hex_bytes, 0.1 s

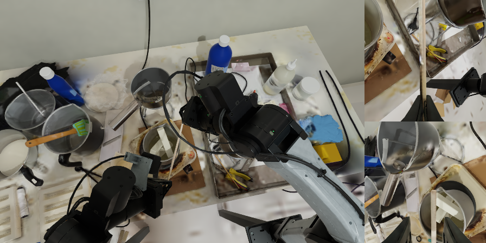R 20 478 211, -47 75 45, 81 57 -11, 30. L -35 534 34, 63 68 37, 78 -56 -29, 4. Camera 794, 1 93 36, 100 -1 0

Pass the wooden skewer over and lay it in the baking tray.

800801819800800800B33800800800800800800FD2
